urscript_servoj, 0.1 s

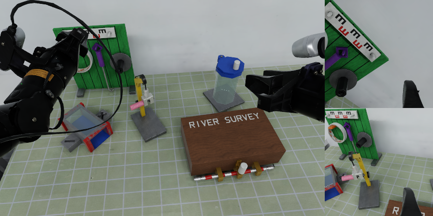R joints 30 62 -45 -3 8 13, 319 -126 310, 80 48 -36, 44 -88 -20, 38. L joints -14 78 -47 -18 -25 -36, 434 217 330, 99 -14 -7, -4 -65 76, 39. Camera 18 34 588, 66 3 -75, -1 -100 -5
servoj([0.5178, 1.0863, -0.7899, -0.0465, 0.1358, 0.2217]) # right
rq_move(159) # right
servoj([-0.2458, 1.3662, -0.8240, -0.3211, -0.4379, -0.6370]) # left
rq_move(155) # left

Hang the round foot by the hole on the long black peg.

rq_move(157) # right
servoj([-0.2315, 1.1671, -0.7759, -0.3255, -0.3564, -0.6248]) # left
rq_move(153) # left
